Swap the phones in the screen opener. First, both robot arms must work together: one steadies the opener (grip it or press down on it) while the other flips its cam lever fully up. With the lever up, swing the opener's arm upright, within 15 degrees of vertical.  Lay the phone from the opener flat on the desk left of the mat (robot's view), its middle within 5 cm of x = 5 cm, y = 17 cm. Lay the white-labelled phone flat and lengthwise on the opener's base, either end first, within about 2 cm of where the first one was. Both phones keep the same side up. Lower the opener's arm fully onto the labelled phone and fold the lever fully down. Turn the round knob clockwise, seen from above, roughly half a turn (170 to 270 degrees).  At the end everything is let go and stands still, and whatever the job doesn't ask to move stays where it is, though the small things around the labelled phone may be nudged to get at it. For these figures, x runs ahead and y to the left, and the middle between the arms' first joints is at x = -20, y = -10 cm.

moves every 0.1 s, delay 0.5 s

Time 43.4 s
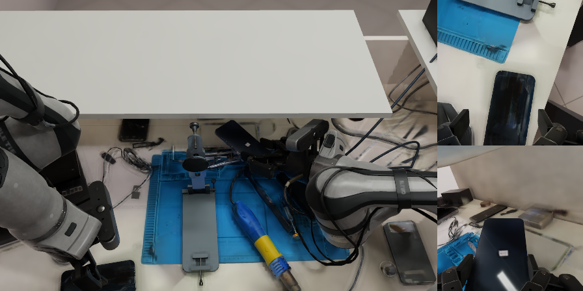C549 R516687408425533558566523572073e641622319 L440689337520598507535499406087e418538296

R500491473485498493490
R500490475485499490490
R499489476484500489490
R498488479485502487490
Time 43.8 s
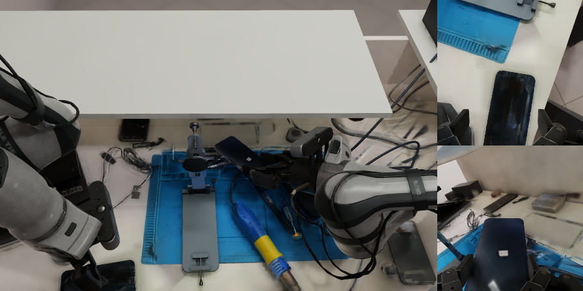C549 R517685395424544548563533570073e641606317 L440689337520598507535499406087e418538296

R496488480487503486490
R495489481489504486490
R492489482490505486490
R489491484492507486490
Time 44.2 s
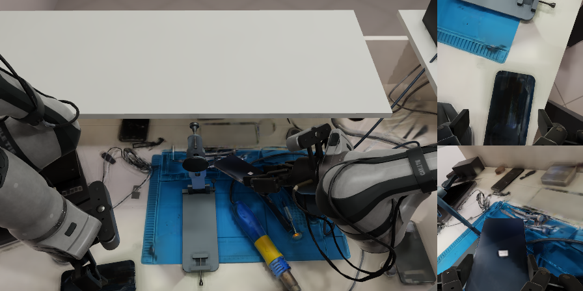C549 R517681384430563535567540562073e630577315 L440689337520598507535499406087e418538296

R489493485494508485490
R485496486498509486490
R483498486500510487490
R480502489504510489490
